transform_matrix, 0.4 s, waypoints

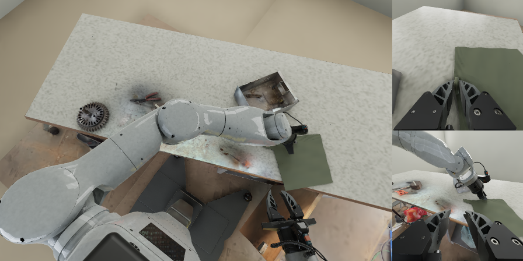R 301 -213 138, 70 58 -42, 64 -77 0, 33. L 569 -209 12, 44 -51 -74, -75 -66 0, 9. Camera 181 9 757, 23 17 -96, 58 -82 -1
right matrix: 0.323 0.641 0.696 0.301 0.269 -0.767 0.582 -0.213 0.907 -0.001 -0.420 0.138; gripper: 0.033
left matrix: 0.486 -0.754 0.442 0.569 -0.557 -0.657 -0.508 -0.209 0.673 0.001 -0.739 0.012; gripper: 0.009

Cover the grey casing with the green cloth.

right matrix: 0.323 0.642 0.696 0.301 0.269 -0.767 0.583 -0.214 0.908 -0.001 -0.420 0.139; gripper: 0.034
left matrix: 0.507 -0.730 0.459 0.569 -0.540 -0.683 -0.491 -0.198 0.672 0.001 -0.740 0.027; gripper: 0.000
